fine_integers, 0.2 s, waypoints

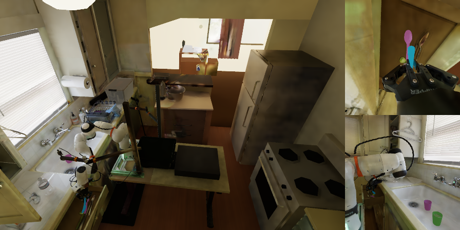R 192 554 -85, 5 26 -96, -94 -32 -14, 17. Camera -690 1269 1427, 10 -81 -57, -99 -13 0
19195,55381,-8491,-23612,16619,1608,1657

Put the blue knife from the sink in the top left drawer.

19167,61364,-12088,-23772,19038,-786,21
